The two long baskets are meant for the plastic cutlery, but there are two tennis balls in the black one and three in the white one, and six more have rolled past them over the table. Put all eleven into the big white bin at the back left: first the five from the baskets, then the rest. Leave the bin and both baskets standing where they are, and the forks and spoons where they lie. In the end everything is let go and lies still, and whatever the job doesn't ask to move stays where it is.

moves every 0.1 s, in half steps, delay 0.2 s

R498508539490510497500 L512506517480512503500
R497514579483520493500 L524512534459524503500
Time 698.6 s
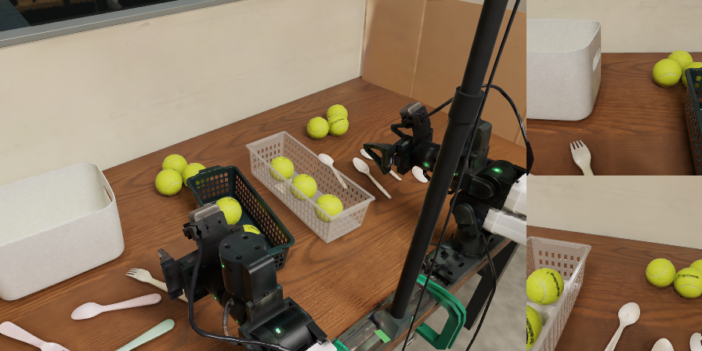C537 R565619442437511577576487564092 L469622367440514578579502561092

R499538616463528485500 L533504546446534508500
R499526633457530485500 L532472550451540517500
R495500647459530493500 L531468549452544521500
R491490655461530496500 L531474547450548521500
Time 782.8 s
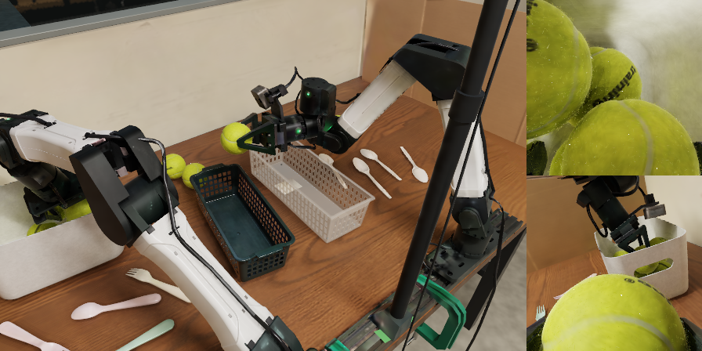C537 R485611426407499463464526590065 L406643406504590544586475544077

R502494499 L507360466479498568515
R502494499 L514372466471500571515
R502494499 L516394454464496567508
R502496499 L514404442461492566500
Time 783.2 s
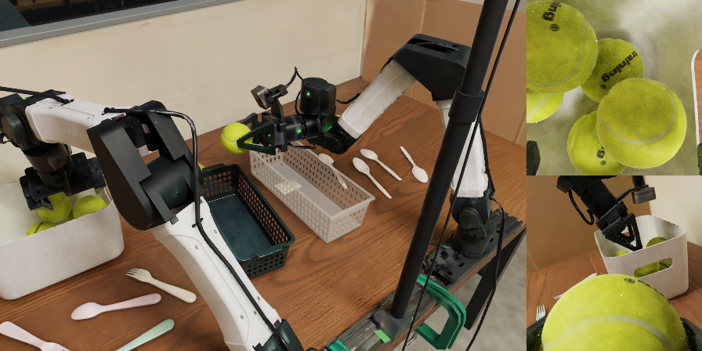C537 R485611426407499463464526590065 L408630403483591538589498545088

L505424452471492550500
L494438464484494535500
L490454476493496522500
L494464483496498514500
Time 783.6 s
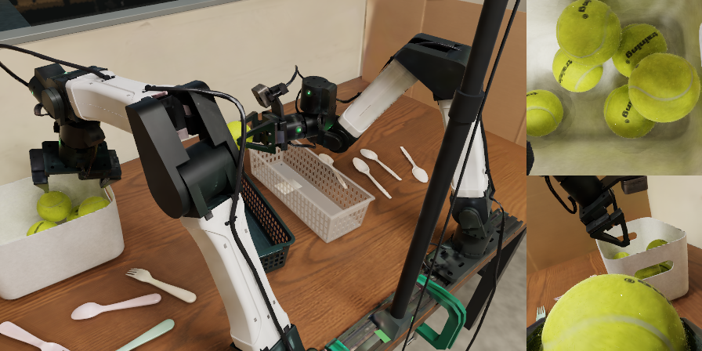C537 R485610426407499463464525590065 L412621398460589523586527544092

L498464488498500511500
L499464490499500511500
L502466493501502508500
L503472497502502506500
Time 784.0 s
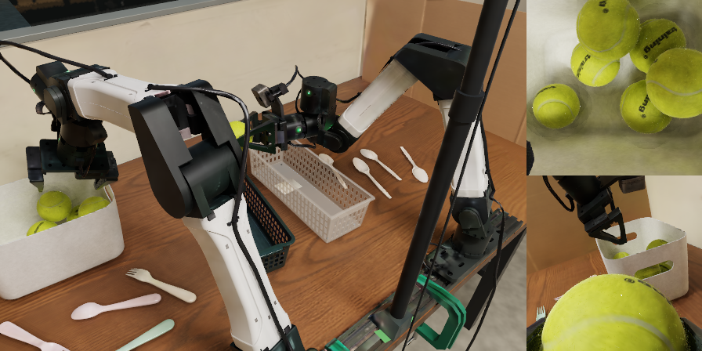C537 R485610426407499463464525590065 L410619396456587520583532544092

L502486499
hold
L503504501
L503504501
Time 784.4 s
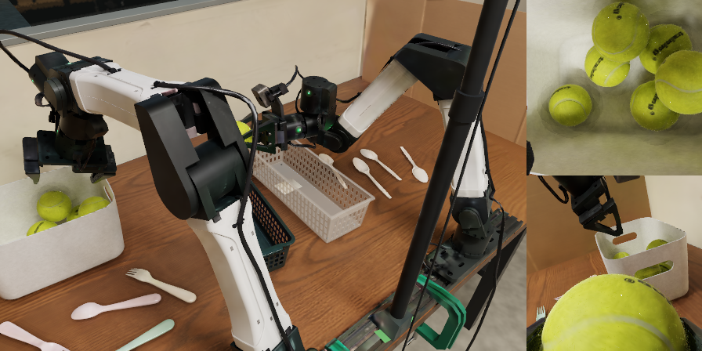C537 R485610426407499463464525590065 L410615396452585521582535544092

L501504502
L501504502
L501504502
L501504502
L501504502
L501504502
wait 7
L539496514517500488500
L579490526537500477500
L605478536551498464500
L612454544564494457500
L607448546565492448500
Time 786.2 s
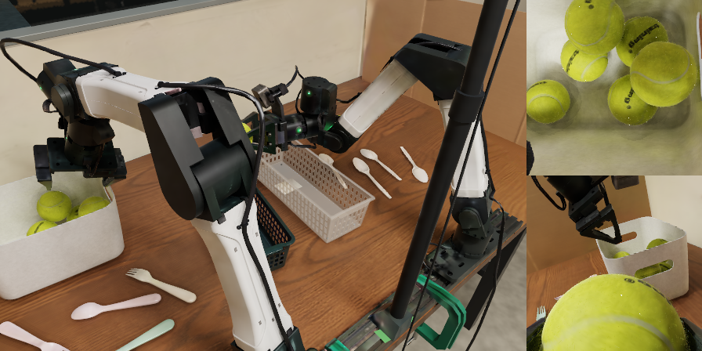C537 R485610426407499463464526590065 L417618397460588525585526545092

L608460546562492439500
L608468544555494431500
L607470542549496426500
L608464539542498424500
